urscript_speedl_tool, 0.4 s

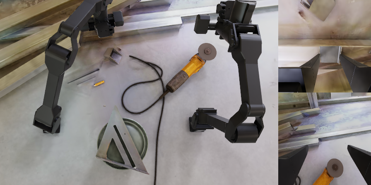R 357 686 478, 0 65 76, 100 -2 1, 86. L -72 906 545, -1 100 9, -98 1 -22, 38. Camera 966, 10 96 26, 99 -11 0

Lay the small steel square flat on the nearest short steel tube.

speedl(in_tool([0.000, 0.000, 0.000, 0.00, 0.00, 0.00]), a=5) # right
rq_move(0) # right
speedl(in_tool([0.001, -0.001, 0.001, 0.00, 0.02, 0.03]), a=5) # left
rq_move(71) # left
